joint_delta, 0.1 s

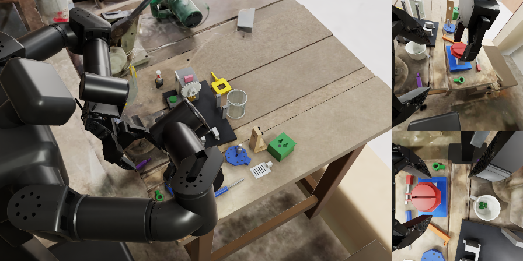R joints -109 -35 114 -122 -65 66 25, 364 -122 49, 1 1 -100, 100 6 1, 87. L joints -74 31 -86 -140 98 81 58, 293 -19 74, 46 -36 -81, -86 4 -51, 100. Camera 103 -640 1211, 27 47 -84, 87 -49 0

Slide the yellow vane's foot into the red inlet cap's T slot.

R489497499496497504508501 L500500500500500500500501
